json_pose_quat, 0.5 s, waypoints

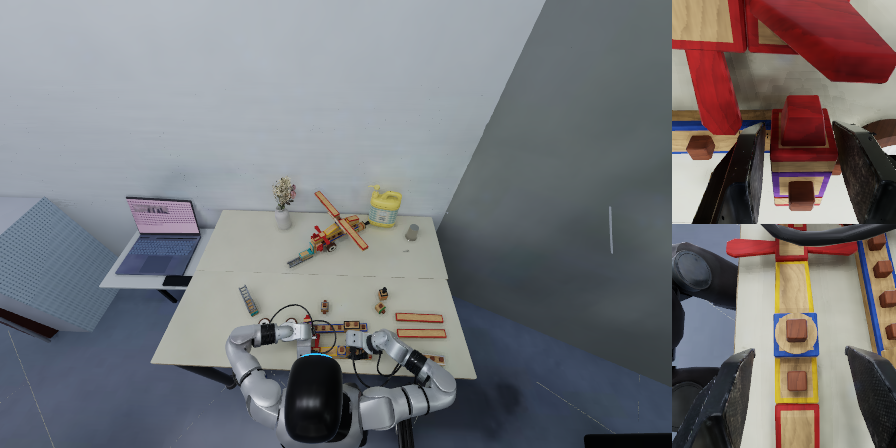R 191 -76 88, 1 69 -73, 100 -2 0, 50. L 254 83 33, 26 1 -97, -5 100 0, 38. Camera -57 -44 1066, 65 2 -76, 3 -100 -1
{"right": {"position": [0.191, -0.076, 0.088], "rotation": [0.261, -0.664, -0.650, -0.263], "gripper": 0.050}, "left": {"position": [0.254, 0.083, 0.033], "rotation": [0.132, -0.025, 0.991, 0.004], "gripper": 0.038}}

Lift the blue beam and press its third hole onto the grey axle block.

{"right": {"gripper": 0.051}, "left": {"position": [0.254, 0.083, 0.034], "gripper": 0.000}}
